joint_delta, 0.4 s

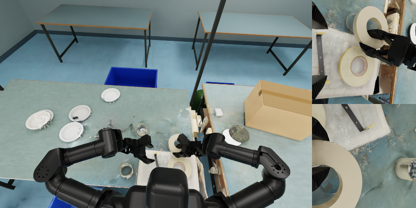R joints 48 -121 -50 -133 -99 37 1, 377 -90 74, 23 53 -82, 91 -41 -1, 45. L joints 55 108 80 -142 98 51 -16, 304 64 168, 11 -66 -74, -98 -17 1, 79. Camera -65 49 1087, 65 2 -76, 6 -100 3

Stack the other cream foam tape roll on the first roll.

R453593525325433528364483 L500500500500500500500501
